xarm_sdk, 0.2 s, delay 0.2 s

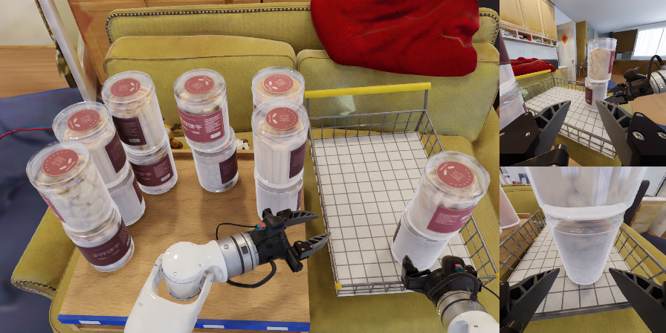R 439 -354 123, 86 -4 -50, -4 -100 0, 87. L 468 -106 228, 40 -91 -14, -91 -40 -1, 44. Camera 4 -1 966, 65 4 -76, 1 -100 -4
right.set_servo_cartesian([438.5, -354.1, 122.8, 179.5, -60.0, -1.9])
right.set_gripper_position(850)
left.set_servo_cartesian([467.9, -106.1, 227.6, -177.0, -82.2, -69.1])
left.set_gripper_position(426)

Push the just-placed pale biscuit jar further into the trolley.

right.set_servo_cartesian([479.6, -350.7, 113.2, 180.0, -59.0, -5.3])
right.set_gripper_position(779)
left.set_servo_cartesian([479.7, -39.2, 207.6, -180.1, -79.5, -60.7])
left.set_gripper_position(250)
